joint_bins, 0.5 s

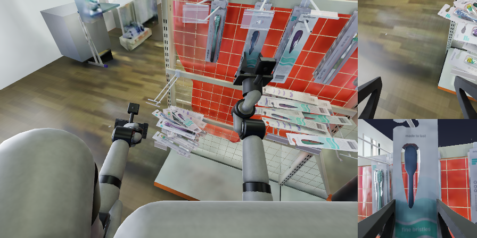R joints 17 -10 -3 -119 -13 -13 -1, 605 -172 1035, 87 -8 49, -8 -100 -2, 46. L joints 5 14 -1 -98 0 41 0, 598 272 695, 75 12 -66, -3 -98 -21, 89. Torso joints 707. Base. Camera 62 60 1305, 69 0 -72, 1 -100 0

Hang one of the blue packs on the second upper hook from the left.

119 123 133 142 127 122 128 117 128 128 128 128 128 128 128 253 128 128 128 128
